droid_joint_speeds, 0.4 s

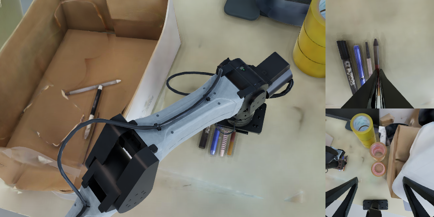R joints -13 76 99 -84 -7 -11, 274 -352 310, 50 1 -87, 0 -100 -1, 98. L joints -49 142 125 -68 -6 -36, 340 -57 22, 13 0 -99, -22 -98 -3, 7. Camera 0 -1 855, 41 12 -90, 5 -99 -11

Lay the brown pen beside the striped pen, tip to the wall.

[0.00, 0.00, 0.00, 0.00, 0.00, 0.00, 0.00, 0.00, 0.00, 0.01, -0.02, -0.01, 0.00, 1.00]
